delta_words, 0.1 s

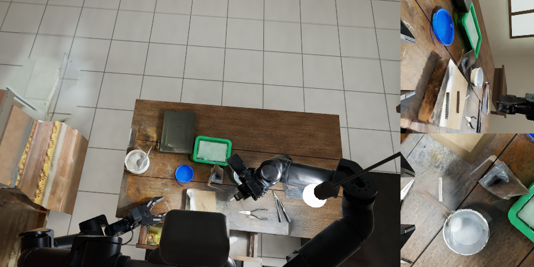R 188 1236 225, -1 100 1, 84 0 54, 60. L -134 1321 185, 84 27 46, 48 0 -88, 60. Camera 1348, 1 93 36, 100 -1 0

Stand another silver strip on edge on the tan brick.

R right 0 open 1 L right 1 down 2 near 1 tipaway 0 open 1
